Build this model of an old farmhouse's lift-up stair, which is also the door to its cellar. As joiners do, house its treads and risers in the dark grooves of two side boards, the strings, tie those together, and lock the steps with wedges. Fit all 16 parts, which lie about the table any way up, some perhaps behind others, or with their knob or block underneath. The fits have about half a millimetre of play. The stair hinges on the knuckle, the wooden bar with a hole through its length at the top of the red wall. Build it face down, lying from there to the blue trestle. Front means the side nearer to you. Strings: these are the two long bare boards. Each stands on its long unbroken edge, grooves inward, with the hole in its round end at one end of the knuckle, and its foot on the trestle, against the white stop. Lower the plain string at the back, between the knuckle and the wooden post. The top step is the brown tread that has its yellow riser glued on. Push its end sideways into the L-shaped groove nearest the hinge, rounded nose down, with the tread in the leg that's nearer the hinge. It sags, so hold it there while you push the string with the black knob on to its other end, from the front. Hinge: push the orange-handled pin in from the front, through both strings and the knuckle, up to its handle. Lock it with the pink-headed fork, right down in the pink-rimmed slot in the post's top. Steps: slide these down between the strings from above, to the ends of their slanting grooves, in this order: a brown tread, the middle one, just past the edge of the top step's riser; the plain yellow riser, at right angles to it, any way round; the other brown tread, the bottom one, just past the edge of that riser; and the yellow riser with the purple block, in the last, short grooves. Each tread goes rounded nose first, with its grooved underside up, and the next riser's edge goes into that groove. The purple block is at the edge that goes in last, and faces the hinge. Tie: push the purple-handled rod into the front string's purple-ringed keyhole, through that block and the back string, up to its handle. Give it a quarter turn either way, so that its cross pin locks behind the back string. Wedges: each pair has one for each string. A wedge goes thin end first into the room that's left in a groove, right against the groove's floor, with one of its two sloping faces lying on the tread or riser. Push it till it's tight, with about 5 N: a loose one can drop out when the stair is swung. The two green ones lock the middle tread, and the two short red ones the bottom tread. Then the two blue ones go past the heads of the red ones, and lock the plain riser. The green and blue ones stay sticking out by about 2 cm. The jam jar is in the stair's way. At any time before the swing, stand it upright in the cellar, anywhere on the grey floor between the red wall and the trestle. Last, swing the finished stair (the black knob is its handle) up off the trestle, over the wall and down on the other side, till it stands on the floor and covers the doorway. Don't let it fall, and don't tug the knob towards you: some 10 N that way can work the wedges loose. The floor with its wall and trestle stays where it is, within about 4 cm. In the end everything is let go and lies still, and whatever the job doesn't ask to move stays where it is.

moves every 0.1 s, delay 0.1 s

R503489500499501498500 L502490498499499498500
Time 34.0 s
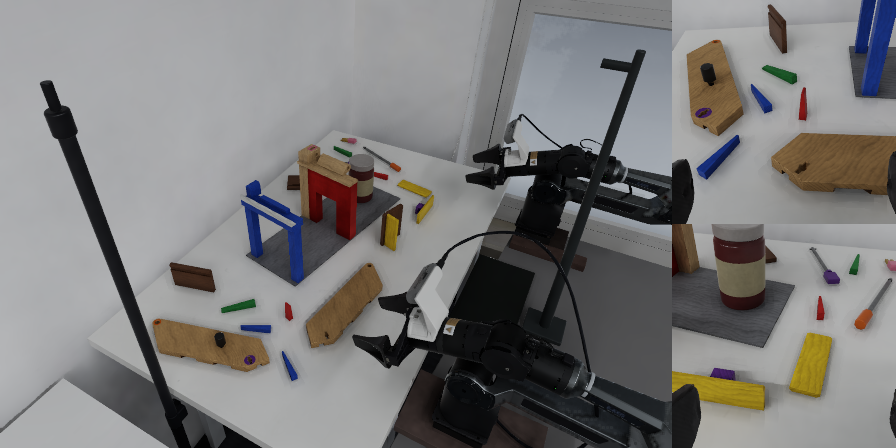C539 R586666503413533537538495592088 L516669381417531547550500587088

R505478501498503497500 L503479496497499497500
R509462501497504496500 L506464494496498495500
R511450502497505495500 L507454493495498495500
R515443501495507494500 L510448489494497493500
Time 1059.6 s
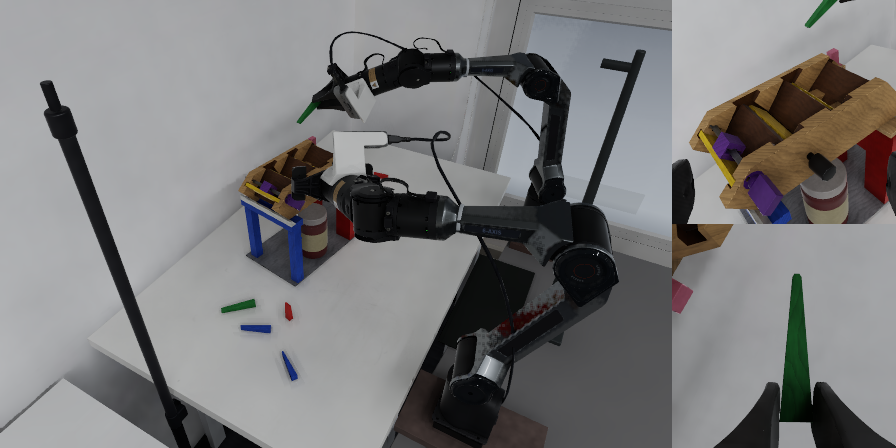C539 R490621499413544521452418469014 L495622423466529589594514531088

R494507473515489497490
R494507478512491497490
R495508481510493498490
R495508484508494498490
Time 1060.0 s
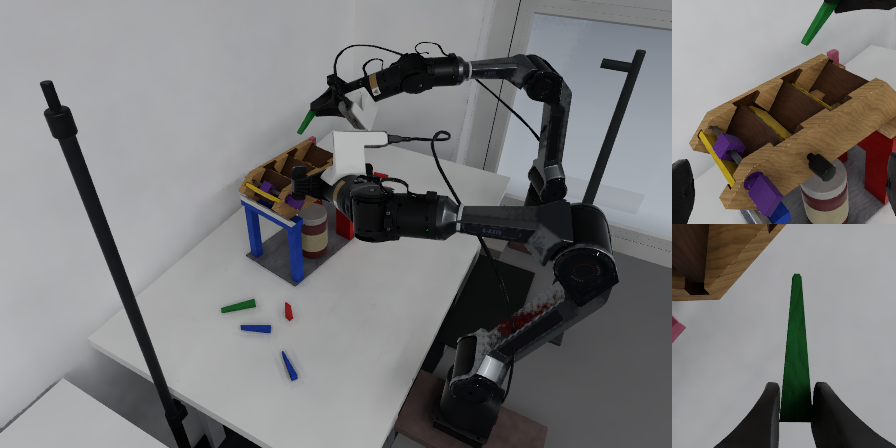C539 R489621491412543518454425454014 L495622423466529589594514531088

R494508486507495498490
R495509489505496498490
R493510490504497499490
R492511491503498499490
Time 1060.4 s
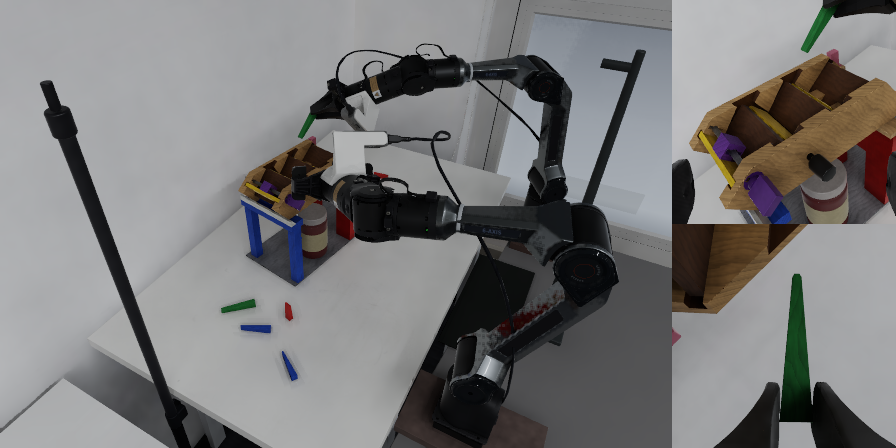C539 R489621489412543517454427449014 L495622423466529589594514531088

R491513491503498499490
R490514492
R491513493
R492512495
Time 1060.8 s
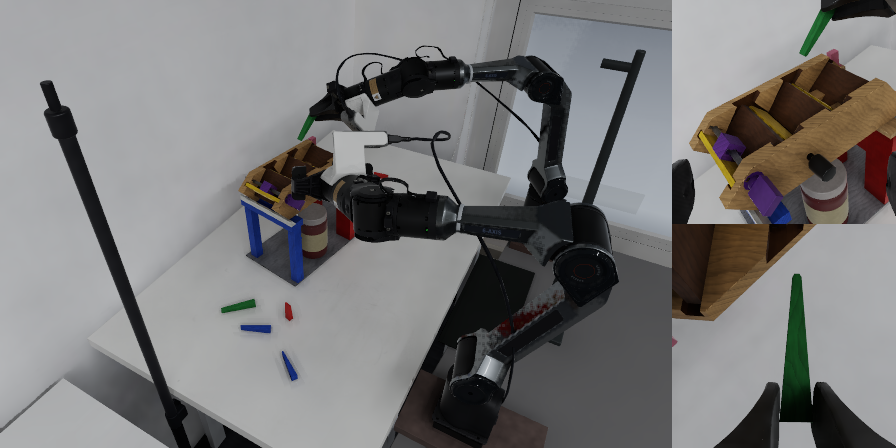C539 R489622488412543517455428447014 L495622423466529589594514531088

R493510495
R493509496
R493510496
R493510495
R493509495
R493509495
R493510496
R493510496
R493510495
R493510495
R493510496
R493510496
R493510496
R493510495
R493510495
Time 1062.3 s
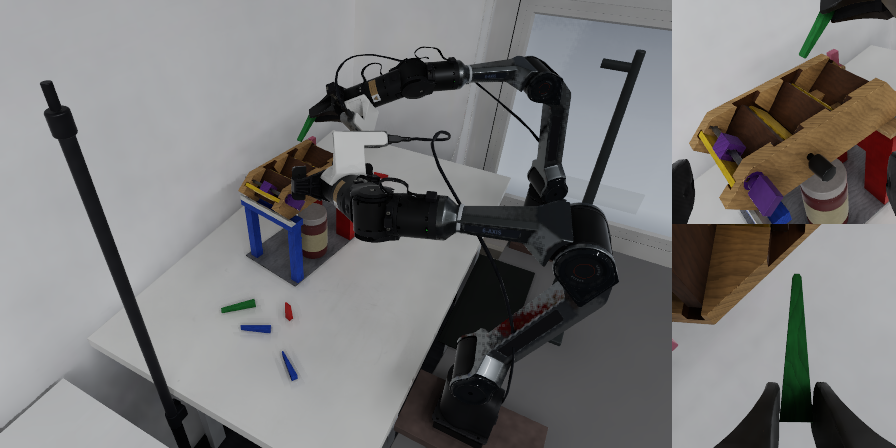C539 R488623487412544517454428447014 L495622423466529589594514531088

R494508496
R494505496
R495505496
R495505497
R495505496
R495505496
R495505497
R495505496
R495505497
R495505497
R495505496
R495505496
R495505497
R495505497
R495505496
R495505496
R495505497
R495505497
R495505497
R495505496
R495505496
R495505496
R495505497
R495505497
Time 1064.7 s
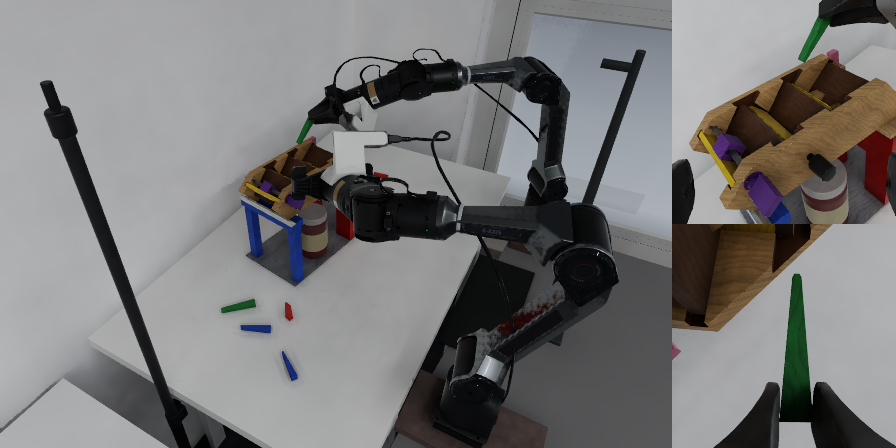C539 R488624487412544517454429447014 L495622423466529589594514531088

R496504497
R497502497
R497502497
R497502497
R497502498
R497502498
R497502498
R497502498
R497502498
R497502498
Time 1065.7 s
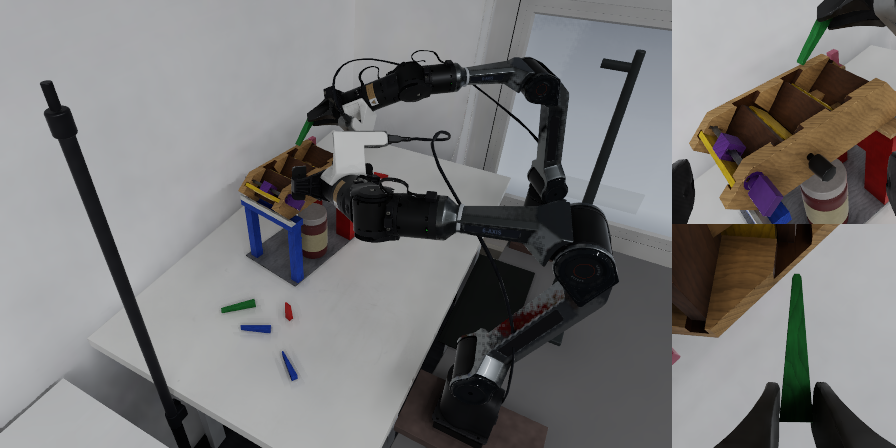C539 R487624487412544517454429447014 L495622423466529589594514531088

R498501498
hold
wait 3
R498501498
R497503497
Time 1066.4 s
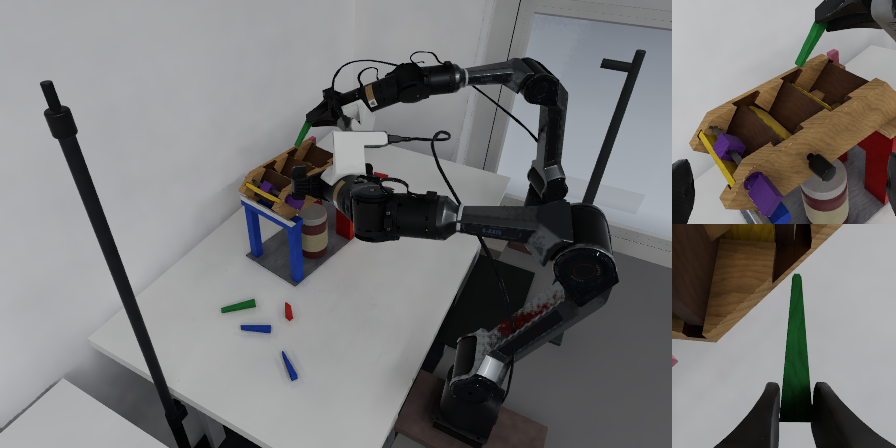C539 R487625486412544517455429446014 L495622423466529589594514531088

R497504496499499501490
R497504496
R498503497
R499504499
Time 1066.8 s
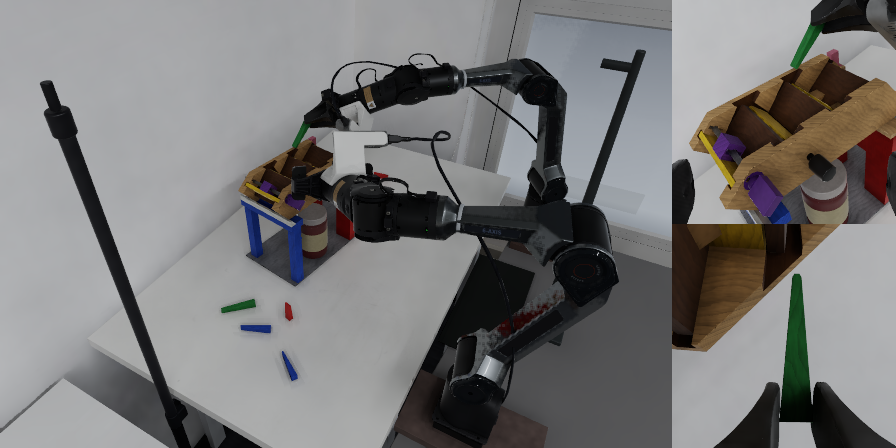C539 R486625485411543516456428446014 L495622423466529589594514531088

R500504500
R501503500
R501503500
R501503500
R501503500
R501503500
R501503500
R501503500
R501502500
R501502500
R501502500
R501502500
R501502500
R501502500
R501502501
R501502501
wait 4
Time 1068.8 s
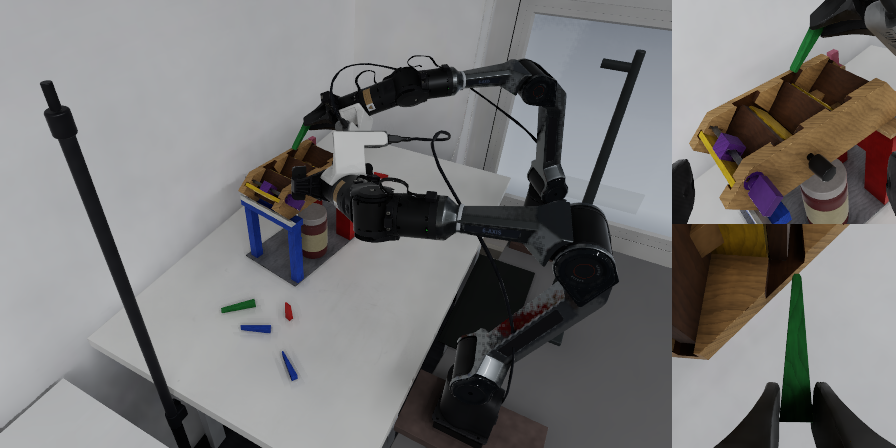C539 R486626485411543515456428446014 L495622423466529589594514531088

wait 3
R499501498
R498502497
R498504496
R497505495
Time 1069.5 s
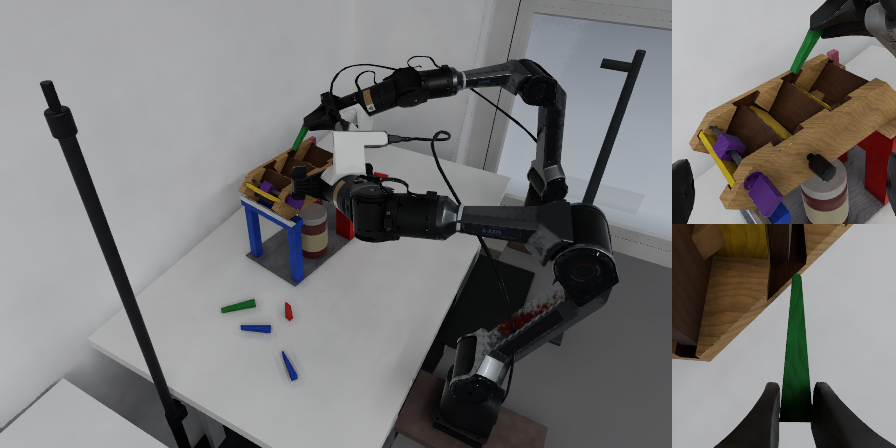C539 R486626485411543515456428446014 L495622423466529589594514531088

R496506495
R496508495
R495507497
R494506498
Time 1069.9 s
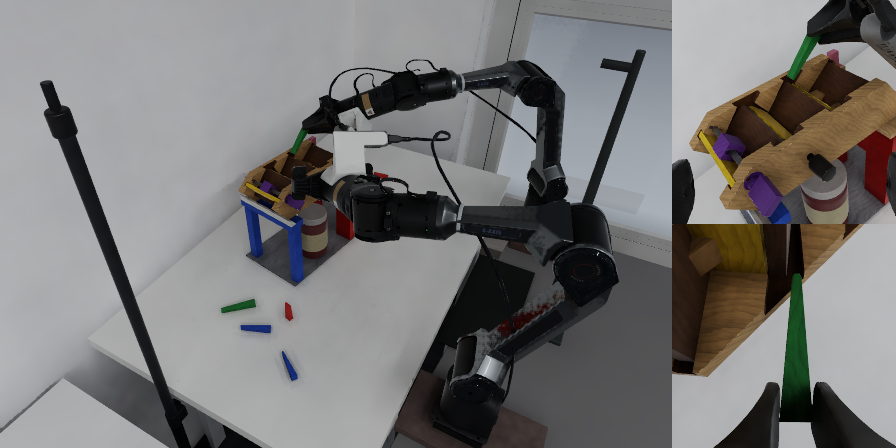C539 R485628483411543515456428446014 L495622423466529589594514531088

R493506499
R493505499
R493503498
R493503498
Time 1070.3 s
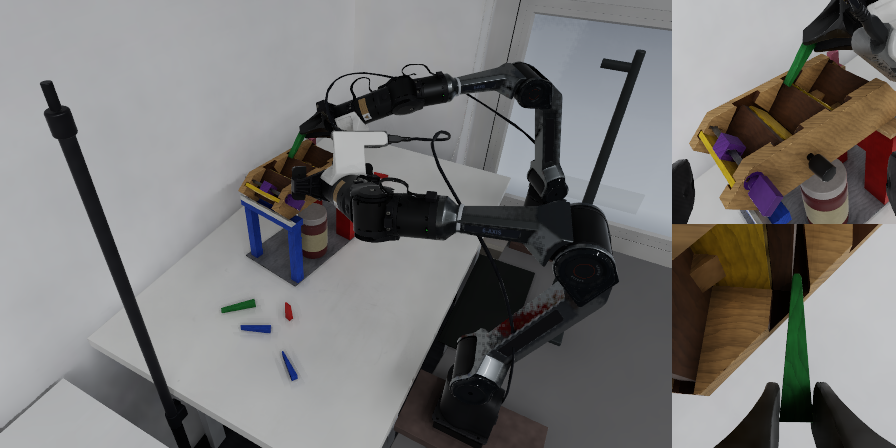C539 R483630482411543515456428446014 L495622423466529589594514531088

R494503498
R494504497
R495504497
R495504496
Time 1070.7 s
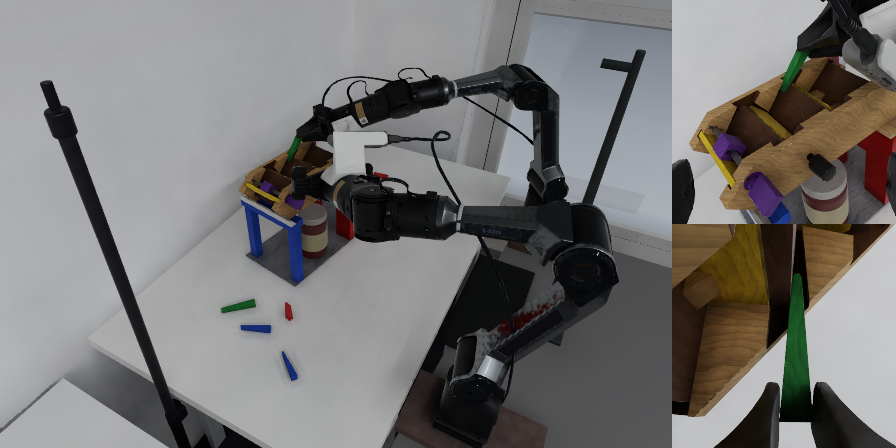C539 R481631481411543515456428446014 L495622423466529589594514531088

R495504497
R495505497501501499490
R496503498
R498501500
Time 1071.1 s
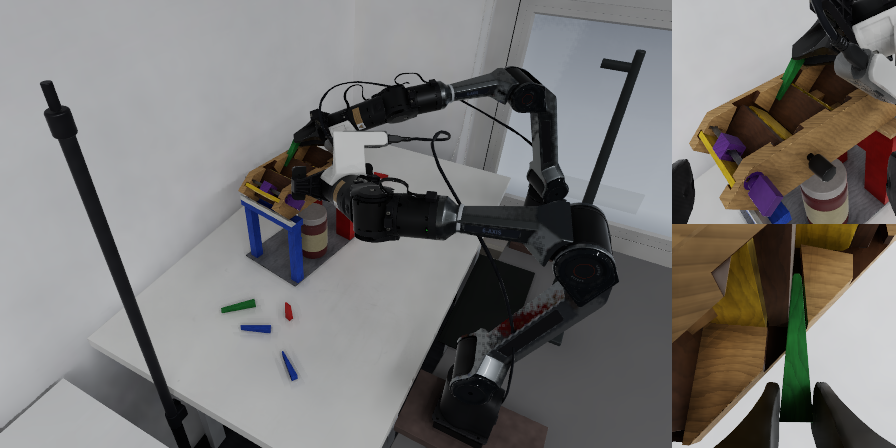C539 R480634479411543514456428446014 L495622423466529589594514531088

R500499502
R500498504
R500498504
R501497504
R501497503
R501498504
R501498504
R501498504
R501497503
R501498503
R501498504
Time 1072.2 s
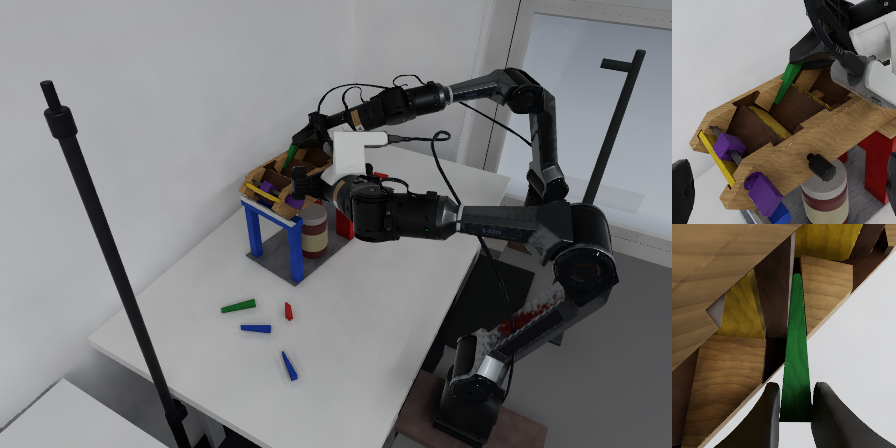C539 R480634479411544514456428446014 L495622423466529589594514531088

R501498503
R501498503
R501498503
R501498503
R501498503
R501498503
R501498504
R501498503
R500498503
R500499502
